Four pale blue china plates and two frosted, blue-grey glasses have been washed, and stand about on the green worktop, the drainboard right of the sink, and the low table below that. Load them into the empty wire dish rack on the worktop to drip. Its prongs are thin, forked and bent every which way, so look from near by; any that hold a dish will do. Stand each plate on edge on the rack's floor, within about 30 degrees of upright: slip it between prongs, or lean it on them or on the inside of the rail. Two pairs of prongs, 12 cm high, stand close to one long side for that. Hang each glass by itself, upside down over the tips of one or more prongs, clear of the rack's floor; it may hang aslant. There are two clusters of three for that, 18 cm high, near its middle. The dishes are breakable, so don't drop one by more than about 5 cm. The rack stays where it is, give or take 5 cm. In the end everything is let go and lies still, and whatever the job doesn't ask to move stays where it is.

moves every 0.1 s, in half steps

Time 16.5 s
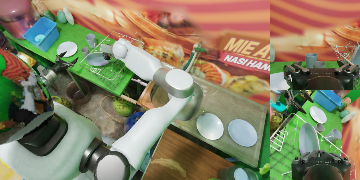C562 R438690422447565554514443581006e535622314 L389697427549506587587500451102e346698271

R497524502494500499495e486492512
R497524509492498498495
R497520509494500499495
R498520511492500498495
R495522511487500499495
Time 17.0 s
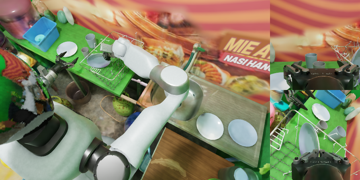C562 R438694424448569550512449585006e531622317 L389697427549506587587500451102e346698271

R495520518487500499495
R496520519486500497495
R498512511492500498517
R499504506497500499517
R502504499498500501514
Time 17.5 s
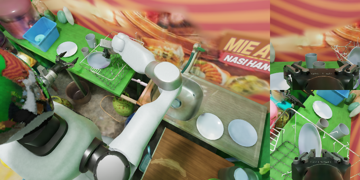C562 R437697427449573545512454588019e526622321 L389697427549506587587500451102e346698271

R501504497
R498506497
R499506496
R499506496
R508488487
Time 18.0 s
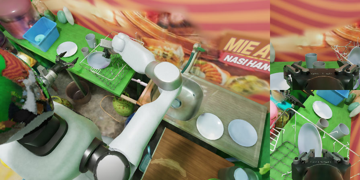C562 R437697427448573545512455588021e527621321 L389697427549506587587500451102e346698271

R518472480
R524452481
R520442484
R516418482502496496500
R516400482503494493500
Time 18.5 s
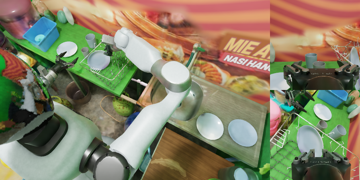C562 R442684422449574543510455589021e532613316 L389697427549506587587500451102e346698271

R516390477505484487500
R520398469505476482500e503432479
R527406458504474478500e504434473
R531410450506476477500
R536418439505476475500
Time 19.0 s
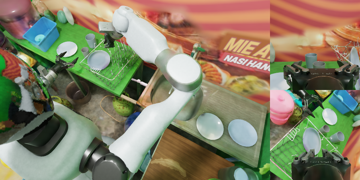C562 R448661410454582535484454587021e533597310 L389697427549506587587500451102e346698271

R538428431504476473500
R523458460502486484500
R507484488502496496500
hold
hold
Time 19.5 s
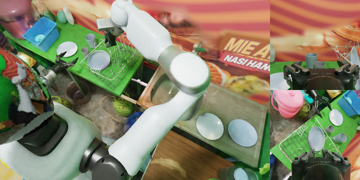C562 R452654403459585532472455585021e534589304 L389697427549506587587500451102e346698271

hold
hold
R511512498499498496500e500500500
R535542491497498488500e503504501
R567584478491494477500e506508498
R602622462486492466500e511514498
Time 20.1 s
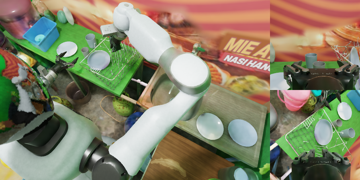C562 R461665401469591528465461585021e535591304 L389697427549506587587500451102e346698271

R634650445481488457500e513518498
R662666421476484451500e517522496
R687672397472482444500e518524495
R704664373464478440500e520526494
R712648353458474439500e518528495
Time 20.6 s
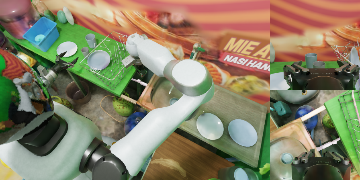C562 R507706378515599504441505581021e539596303 L389697427549506587587500451102e346698271

R715624339455470441500e522530493
R711596330452468443500e522528490
R698568332450468447500e519528492
R680542341449468450500e517528493
R658522356451468456500e516526492
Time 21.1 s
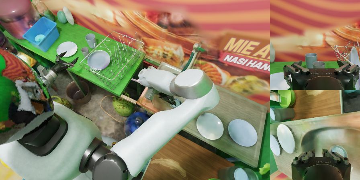C562 R559726338563575479439564547021e543603301 L389697427549506587587500451102e346698271

R632508374455470463500e516524492
R608498395460472469500e513520491
R579494417467476476500e510516493
R554492441476482482500e507512496
R530496465484490491500e503508498
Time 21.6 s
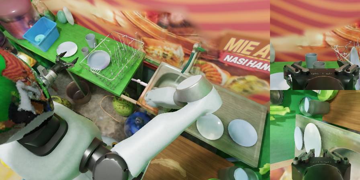C562 R582725317582552476450586513021e546607299 L389697427549506587587500451102e346698271

R512498485493496497500e502504499
R503498498
hold
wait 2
R507508500
R513518498
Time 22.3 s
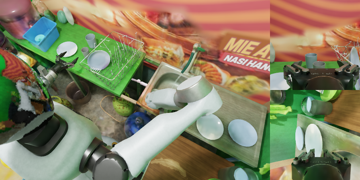C562 R583726316583551477450586511021e546608300 L389697427549506587587500451102e346698271

R518526495e475502534
R518522495e466496542
R522512504
R524516500
R522522497
